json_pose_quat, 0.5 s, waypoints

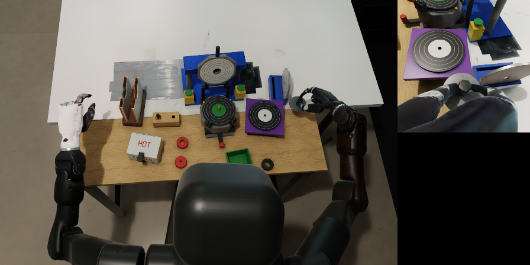R 578 -297 124, 19 69 -70, 98 -14 13, 17, tips -19 87 180, -20 125 190, -27 87 128, -44 92 126, -64 97 121. L 481 396 239, 83 -36 -43, 53 25 81, 23, tips -2 104 163, -4 152 168, 13 111 115, 30 104 112, 46 110 111. Camera -16 42 1180, 40 1 -92, 5 -100 1
{"right": {"position": [0.578, -0.297, 0.124], "rotation": [0.205, -0.679, -0.624, -0.328], "gripper": 0.017, "thumb": [-0.019, 0.087, 0.180], "index": [-0.020, 0.125, 0.190], "middle": [-0.027, 0.087, 0.128], "ring": [-0.044, 0.092, 0.126], "little": [-0.064, 0.097, 0.121]}, "left": {"position": [0.481, 0.396, 0.239], "rotation": [0.502, 0.582, 0.613, 0.183], "gripper": 0.023, "thumb": [-0.002, 0.104, 0.163], "index": [-0.004, 0.152, 0.168], "middle": [0.013, 0.111, 0.115], "ring": [0.030, 0.104, 0.112], "little": [0.046, 0.110, 0.111]}}

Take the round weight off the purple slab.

{"right": {"position": [0.582, -0.321, 0.035], "rotation": [0.185, -0.730, -0.564, -0.339], "gripper": 0.000}, "left": {"position": [0.481, 0.396, 0.238], "gripper": 0.030, "index": [-0.004, 0.151, 0.168]}}
